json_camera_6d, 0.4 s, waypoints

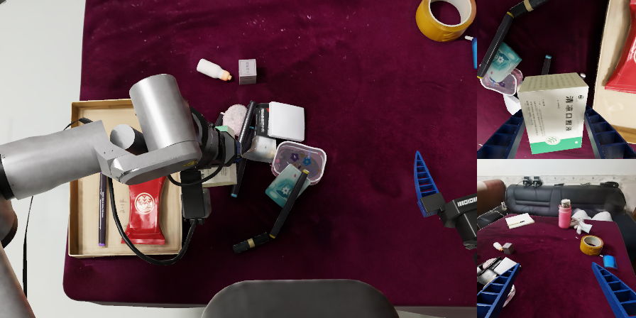R 335 -11 932, -26 -85 46, 96 -26 7, 102. L -47 1 1052, 17 17 97, -98 8 16, 68. Camera 1151, 0 -23 -97
{"right": {"position": [0.335, -0.011, 0.932], "rotation": [-0.062, -0.462, -0.885, 0.963, -0.262, 0.069], "gripper": 0.102}, "left": {"position": [-0.047, 0.001, 1.052], "rotation": [0.056, 0.982, -0.180, -0.984, 0.084, 0.157], "gripper": 0.068}}

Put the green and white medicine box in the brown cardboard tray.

{"right": {"position": [0.335, -0.011, 0.932], "rotation": [-0.062, -0.462, -0.885, 0.963, -0.262, 0.069], "gripper": 0.102}, "left": {"position": [-0.145, -0.049, 1.110], "rotation": [0.047, 0.983, -0.176, -0.998, 0.038, -0.055], "gripper": 0.027}}
